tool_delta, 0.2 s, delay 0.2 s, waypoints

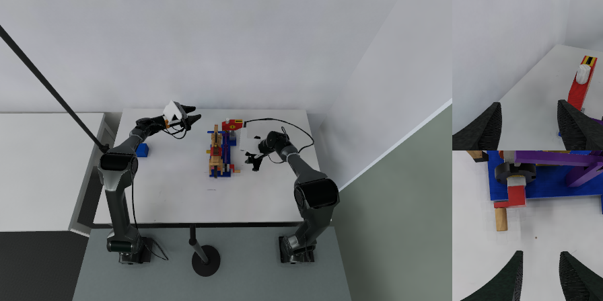R 108 873 464, -37 91 16, 9 -13 99, 33. L -123 798 645, 83 23 51, 53 1 -85, 50. Camera 980, 1 87 50, 100 -1 0

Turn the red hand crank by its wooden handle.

R506468517518505497499 L500500500500500499501
